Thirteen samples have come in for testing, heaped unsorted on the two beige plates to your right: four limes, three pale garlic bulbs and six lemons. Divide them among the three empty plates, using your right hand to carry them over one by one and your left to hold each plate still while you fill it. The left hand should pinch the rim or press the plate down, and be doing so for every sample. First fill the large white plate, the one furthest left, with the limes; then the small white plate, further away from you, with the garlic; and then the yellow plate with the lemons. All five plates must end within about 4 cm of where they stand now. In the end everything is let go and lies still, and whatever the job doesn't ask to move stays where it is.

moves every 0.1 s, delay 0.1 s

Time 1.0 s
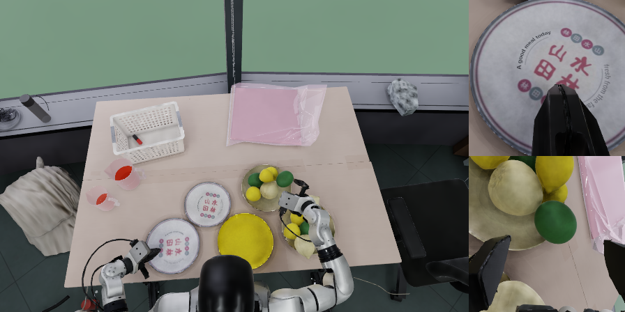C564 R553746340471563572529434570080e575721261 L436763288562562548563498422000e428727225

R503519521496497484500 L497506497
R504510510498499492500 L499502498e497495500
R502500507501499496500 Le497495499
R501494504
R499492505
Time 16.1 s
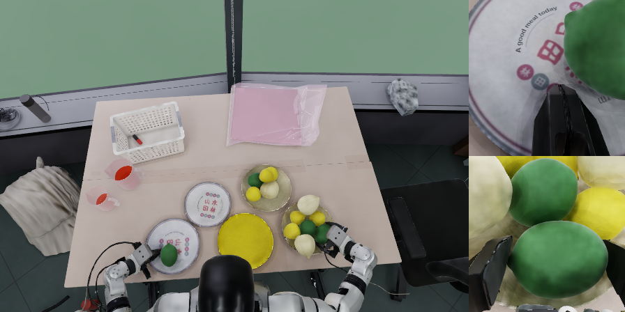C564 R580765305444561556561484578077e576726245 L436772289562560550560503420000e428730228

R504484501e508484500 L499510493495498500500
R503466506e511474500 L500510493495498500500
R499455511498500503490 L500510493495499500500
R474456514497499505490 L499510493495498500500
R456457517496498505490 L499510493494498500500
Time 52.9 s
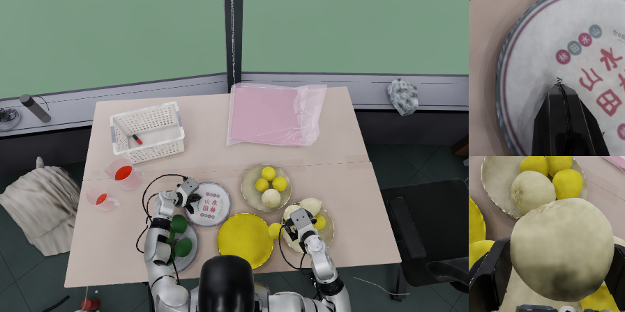C564 R550746317472559576586481547068e574729246 L469772340558575531562484423000e444726281

R427507532502469497490 L495514492496498502500
R427513529501471496490 L495514492496498503500
R428514529502472494490 L496514492496498503500
R429519527501475493490 L495514492496498502500
R430521528502477492490 L495514492496498502500
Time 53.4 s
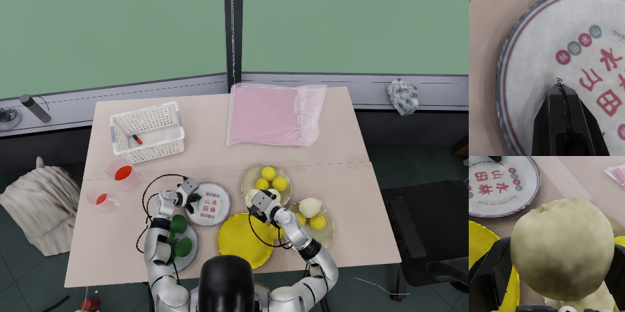C564 R517748331443559557556477580068e567727270 L469772340558575531562484423000e444726282

R433525526501481493490 L495514492495498502500
R437527525502485494490 L495515492495498502500
R447525522502490497490 L495515491495498502500
R456521520503494498490 L495514492496498502500
R470514518503498499490 L495514492496498502500
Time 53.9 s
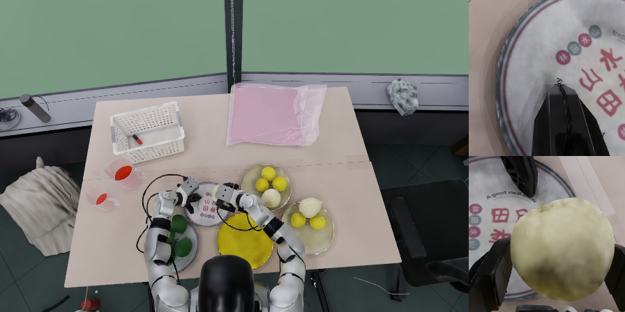C564 R487761340434563541533476591068e545727285 L469772340558575531562484423000e444726282

R476509515503499499490 L495514492495498502500
R486504513504499499490 L495514492495498502500
R489501510504499499490 L495514492495498502500
R495498508504499499516 L495514492496498503500
R498497506503500499516 L495514492496498503500
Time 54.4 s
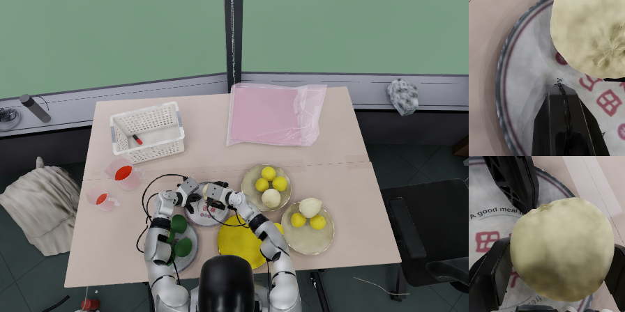C564 R479767343433562541532475591069e533726287 L469772340559575531562484423000e444726282

R498495504502499499512 L495514492496498503500
R494491503503498500500 L495514492495498502500
R494491503503498500500 L495514492495498502500
R492489502503498500500 L495514492495498502500
R492489502503498500500 L495514492496498502500
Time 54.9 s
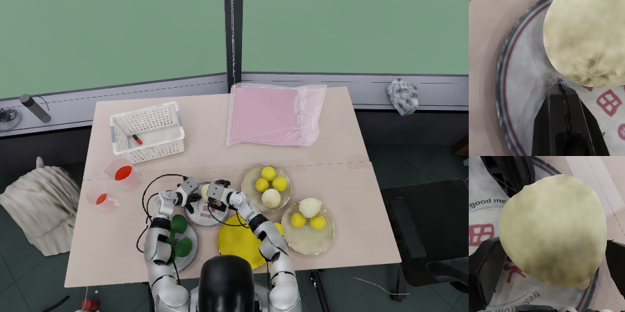C564 R481769344434563541533475591082e532726287 L469772340558575531562484423000e444726282

R493490502503498500500 L495514492496498503500
R494490503503498500500 L495514492496498503500
R494490503503498500500 L495514492496498502500
R494490503503498500500 L495514492496498502500
R494490503503498500500 L495514492495498502500
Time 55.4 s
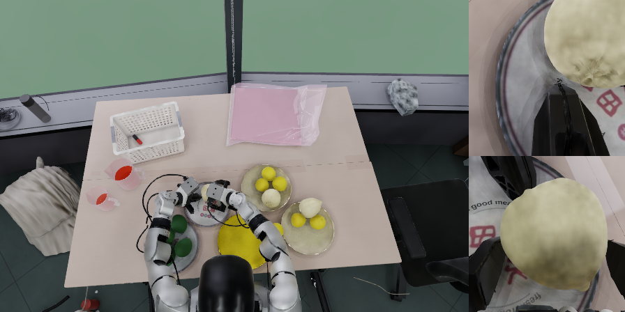C564 R481769344434563541533475591082e532726287 L469772340558575531562484423000e444726282

R494490503503498500500 L495515491495497502500
R493490503503498500500 L495515491495498502500
R494491502503498500500 L495514492496498502500
R496494502 L495514492495498502500
R496495501 L495514492495498502500
R498496501 L495514492495498502500
